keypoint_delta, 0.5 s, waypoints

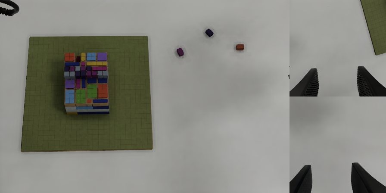R 256 531 270, -7 97 24, 96 1 28, 39. L -225 533 250, 5 97 23, 97 0 -25, 39. Camera 680, 4 91 41, 100 -4 0

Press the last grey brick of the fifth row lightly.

done
